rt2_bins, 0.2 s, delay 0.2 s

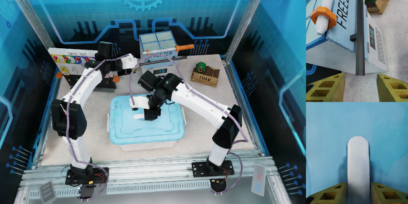R 210 8 214, -1 38 -93, 100 4 0, 24. L 476 61 256, 47 -73 -51, -81 -13 -57, 35. Camera -183 2 945, 53 -3 -85, -5 -100 0

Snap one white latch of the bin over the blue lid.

0 128 128 126 128 128 128 227 128 128 128 128 128 128 157
